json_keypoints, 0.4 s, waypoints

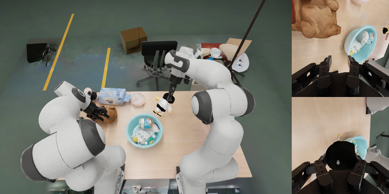R 457 -105 211, -53 24 -81, -81 14 57, 61. L 287 303 194, -11 -55 -82, 14 -83 54, 40. Camera -163 33 1147, 55 2 -84, 5 -100 1
{"right": {"points": [520.8, -133.5, 308.7, 489.5, -110.5, 188.2, 423.8, -99.4, 234.7]}, "left": {"points": [300.8, 369.2, 293.0, 291.1, 277.7, 210.3, 282.9, 327.6, 177.9]}}

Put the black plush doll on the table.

{"right": {"points": [576.5, -271.9, 272.6, 519.3, -222.5, 177.1, 496.8, -206.4, 207.9]}, "left": {"points": [288.4, 336.0, 265.8, 269.1, 235.5, 196.2, 253.3, 281.3, 160.5]}}
